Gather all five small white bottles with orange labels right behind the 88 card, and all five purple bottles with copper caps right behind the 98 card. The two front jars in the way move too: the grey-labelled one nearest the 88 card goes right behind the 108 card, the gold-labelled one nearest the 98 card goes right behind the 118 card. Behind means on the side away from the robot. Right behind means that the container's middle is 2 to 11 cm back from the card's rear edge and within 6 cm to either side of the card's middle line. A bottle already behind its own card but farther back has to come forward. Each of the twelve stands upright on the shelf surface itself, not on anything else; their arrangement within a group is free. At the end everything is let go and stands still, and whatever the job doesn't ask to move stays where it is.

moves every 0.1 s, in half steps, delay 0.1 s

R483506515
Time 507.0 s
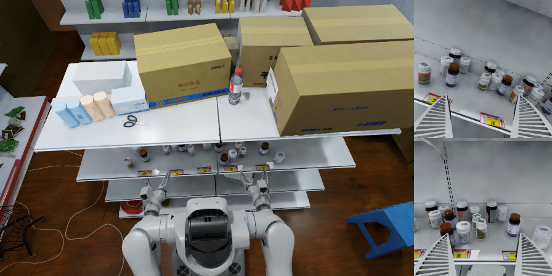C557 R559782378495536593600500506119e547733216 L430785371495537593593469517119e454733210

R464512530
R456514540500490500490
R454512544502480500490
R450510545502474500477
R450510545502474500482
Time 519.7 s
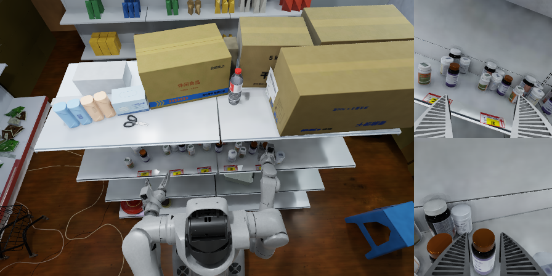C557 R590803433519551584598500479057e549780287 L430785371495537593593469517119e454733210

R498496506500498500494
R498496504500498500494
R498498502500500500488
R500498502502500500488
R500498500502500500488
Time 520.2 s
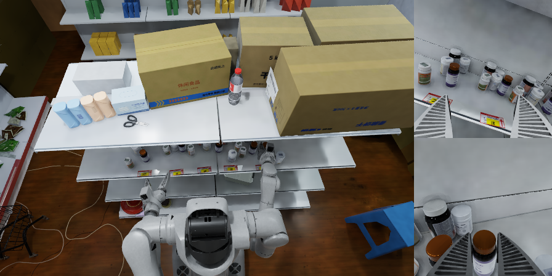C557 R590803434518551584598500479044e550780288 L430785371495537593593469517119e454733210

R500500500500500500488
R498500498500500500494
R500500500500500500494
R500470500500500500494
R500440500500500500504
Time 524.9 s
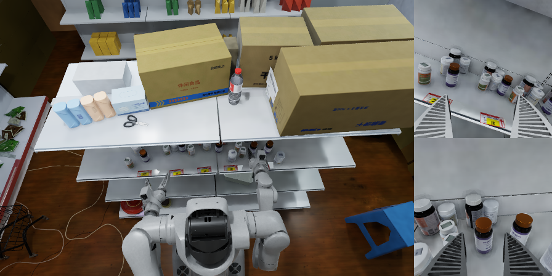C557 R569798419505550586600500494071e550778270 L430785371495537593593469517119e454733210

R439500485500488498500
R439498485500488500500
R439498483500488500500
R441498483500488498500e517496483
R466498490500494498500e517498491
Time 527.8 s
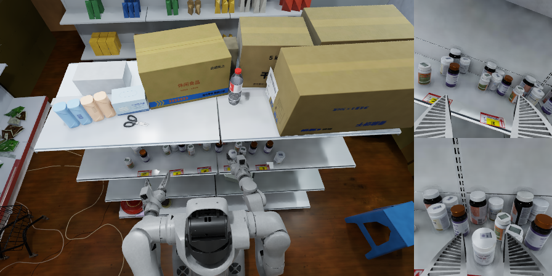C557 R537799413488550586599500514072e554776262 L430785371495537593593469517119e454733210

R496530530
R495528528
R495522522
R497516518
R497508512
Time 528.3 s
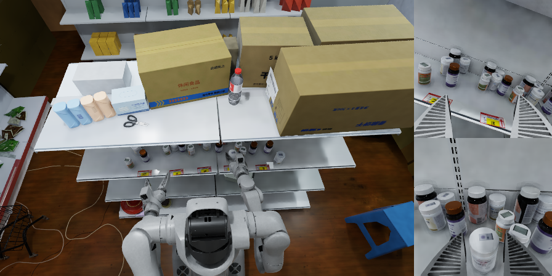C557 R537806419488550586599499514072e553777266 L430785371495537593593469517119e454733210

R496504506
R496502502500500502494
R496502502500500502494
R498500502500500500488
R498500500500498500488
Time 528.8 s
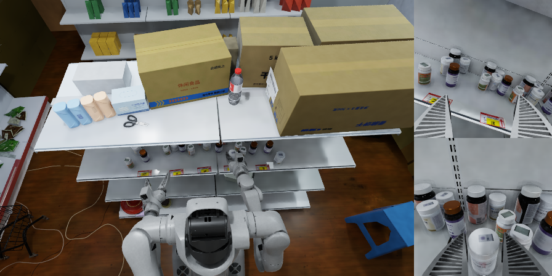C557 R537807421488550586599500514063e553777267 L430785371495537593593469517119e454733210

R498500500500500500488
R498502500500500502488
R500502500500500500488
R500502498500500500494
R500502498500500500494
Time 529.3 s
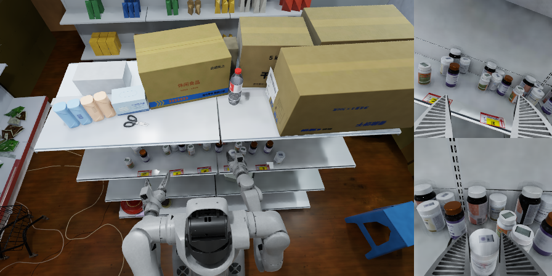C557 R536807421488550586599500514055e553777267 L430785371495537593593469517119e454733210

R500472498500500500494
R500442498500500500504
R502452502
R502480504
R502496502
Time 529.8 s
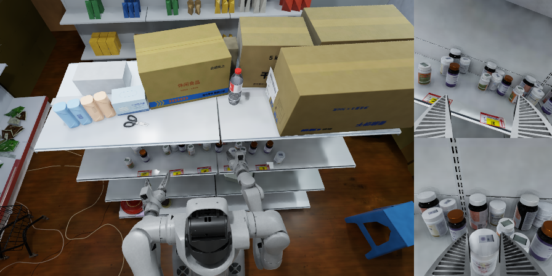C557 R536800420488550586599500514055e552778269 L430785371495537593593469517119e454733210

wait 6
R472502501500496500500
R446504501500494500500
R432506502498490500500
R434506504500488500500
R434506504500486500500
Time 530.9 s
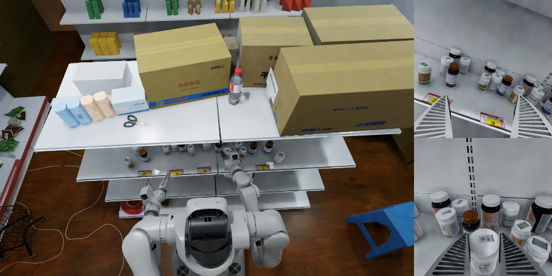C557 R526800421483551585598501519055e551778271 L430785371495537593593469517119e454733210

R432506504500486498500
R430504506500486498500
R432506504500486498500
R434506504502486500500
R432506504502486500500
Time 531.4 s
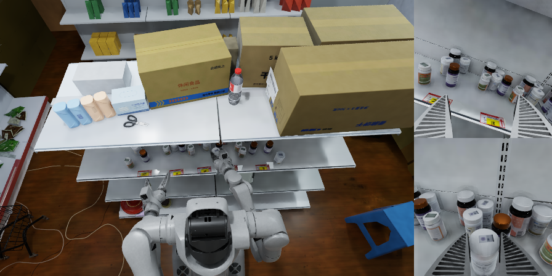C557 R508802421473551582595500531055e551779276 L430785371495537593593469517119e454733210

R458502506500492500500
R464500506500494498500
R458504504
R458504504500494500500
R476502503
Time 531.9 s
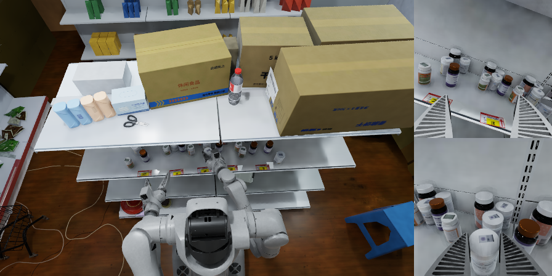C557 R496803422468551580593500537055e549780280 L430785371495537593593469517119e454733210

R478504501
R474506501
R478506503
R484504503
R486504501
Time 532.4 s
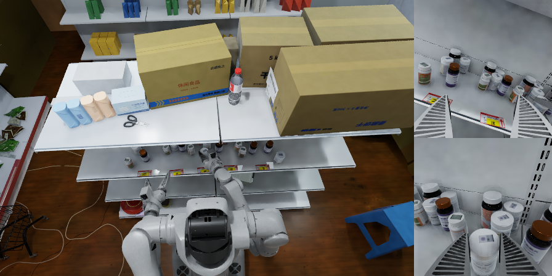C557 R491804422467551579592501539055e548780281 L430785371495537593593469517119e454733210

R490502501
R494506502
R498508502e512502499
R498512500e512502499
R498510500
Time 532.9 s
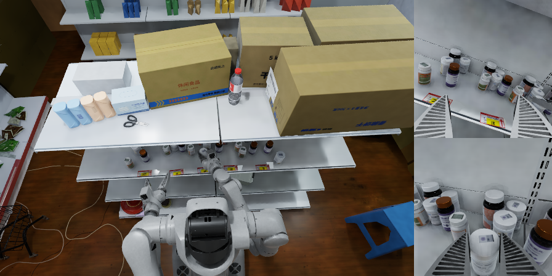C557 R490806423467551580592501538055e548780281 L430785371495537593593469517119e454733210

R496506498502498500515
R496502498500498500515
R494504494500498500511
R494504496
R494502496
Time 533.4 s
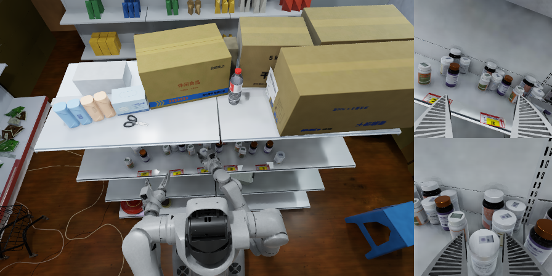C557 R490806423467550580592500538068e549780281 L430785371495537593593469517119e454733210

R496506496
R498504498
hold
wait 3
R505486490
R511470483
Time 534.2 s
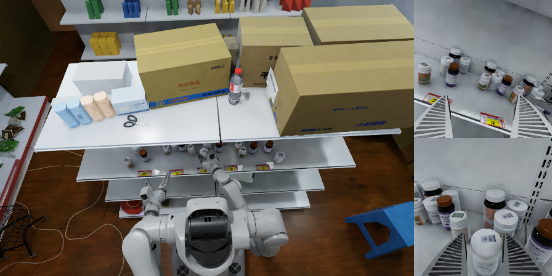C557 R489806422466550580592500539068e549780281 L430785371495537593593469517119e454733210

R506468494498498500500
R499472512498496500500
R477468523500492500496
R459468524502488500500
R449478513502486500491
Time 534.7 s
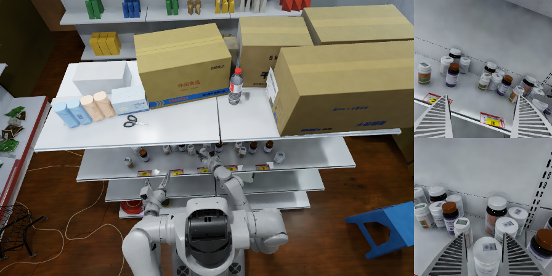C557 R487800423463551578590500543066e549780285 L430785371495537593593469517119e454733210

R454488508500488500494
R462494504500490500500
R474492503500492500500
R480496505500494500500
R482502507
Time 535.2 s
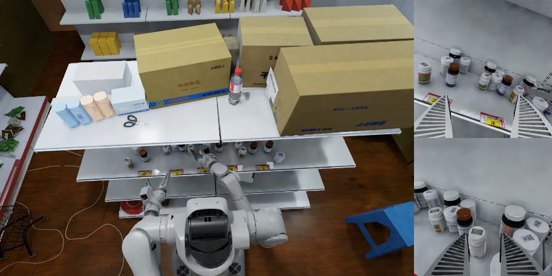C557 R478798424456550574586500551058e548780292 L430785371495537593593469517119e454733210

R482502505500496500500
R484498505e507500514
R486498505502496502500
R493498510
R492498508
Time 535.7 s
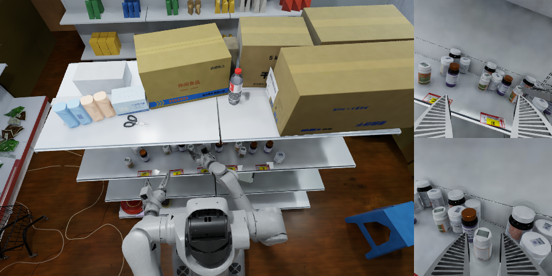C557 R474799425454550573585500553058e549780295 L430785371495537593593469517119e454733210

R488498505500498500500
R492496506
R496494504
R496496500
R496496500
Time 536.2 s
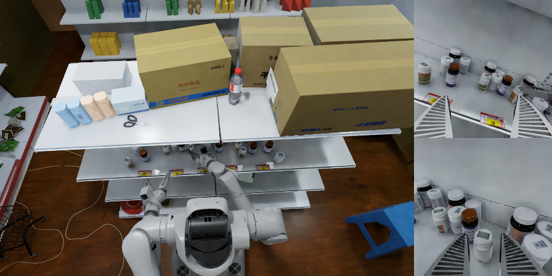C557 R473800425454550573584500554058e549780296 L430785371495537593593469517119e454733210

R496496500
R496496500
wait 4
R493512512
R487526525
R484530529
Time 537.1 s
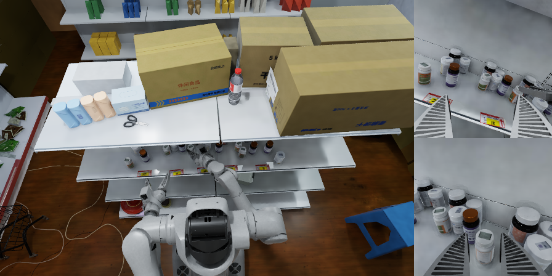C557 R472801427453551572584500554058e549780297 L430785371495537593593469517119e454733210

R485526525
R489518521
R493514518
R497508512
R498504508
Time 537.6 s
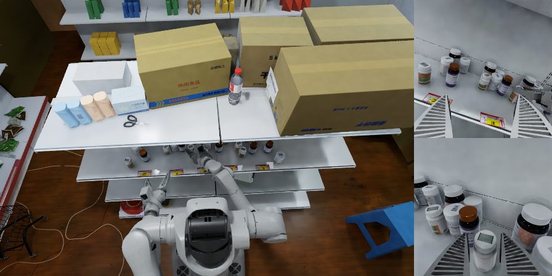C557 R469807431453551572584500554058e547780300 L430785371495537593593469517119e454733210

R500500506502500500494
R500498504502500500494
R502500502500500500488
R502500502500500500488
R504500502500500500488
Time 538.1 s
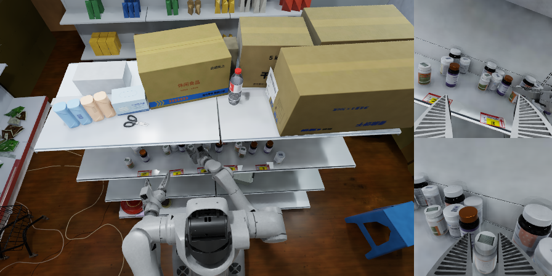C557 R468807432453550572584500554044e547780300 L430785371495537593593469517119e454733210

R504502502500500500488
R504500502500500500488
R504500502500500500488
R502500502500500500494
R502500500500500500494
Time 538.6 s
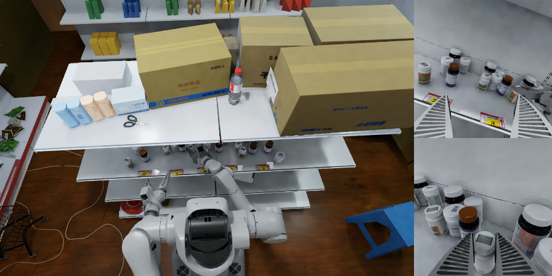C557 R468807432453550572584500555039e547780300 L430785371495537593593469517119e454733210

R500470500500500500494
R500442500500500500504
R496452502
R496480502
R498496500
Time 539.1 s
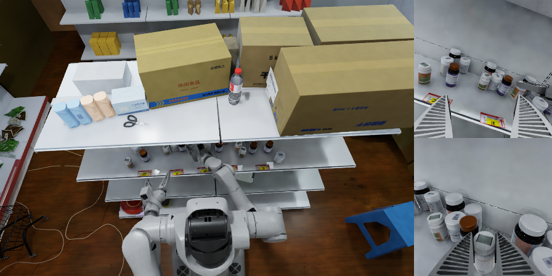C557 R469800432453550572584500555039e546779302 L430785371495537593593469517119e454733210

R498496498
R498496498
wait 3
R507500478500502500500
R516500457
R522506435498506498500
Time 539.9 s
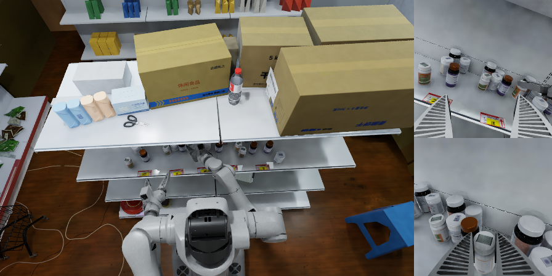C557 R469799430453550573584500554039e546779300 L430785371495537593593469517119e454733210

R526508429498508498500
R526508425498508500500
R534510430500508500500
R540512434498510500500
R547510442498510500500
